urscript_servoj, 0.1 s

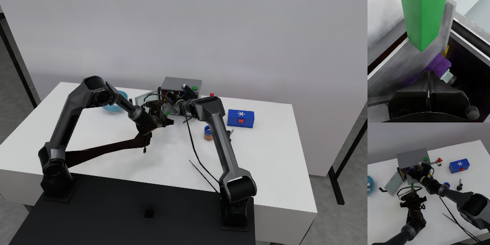R joints 24 148 -99 7 -17 48, 575 11 91, 80 40 -45, 6 69 73, 0. L joints -50 129 -64 -73 -42 37, 420 41 95, 83 0 -56, 0 100 -1, 20. Camera -498 -229 888, 75 13 -65, 18 -98 0
servoj([0.4175, 2.5877, -1.7289, 0.1165, -0.2927, 0.8446]) # right
rq_move(255) # right
servoj([-0.8651, 2.2463, -1.1237, -1.2770, -0.7291, 0.6386]) # left
rq_move(204) # left

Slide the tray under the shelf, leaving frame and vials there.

servoj([0.4253, 2.5994, -1.7579, 0.2061, -0.2718, 0.7135]) # right
servoj([-0.8860, 2.2353, -1.0760, -1.2642, -0.7464, 0.6102]) # left
rq_move(255) # left
